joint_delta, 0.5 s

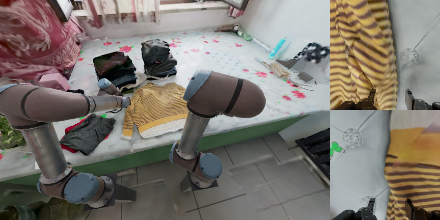R joints 55 -77 128 -155 -83 -28, 506 -452 31, 26 -3 -96, 9 100 0, 51. L joints 71 -62 107 -151 -100 -6, 634 175 29, 19 -26 -95, 27 94 -21, 50. Camera -110 -63 844, 61 -9 -79, -15 -99 0

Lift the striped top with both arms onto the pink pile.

R500511504487500500499 L501508504489500500501
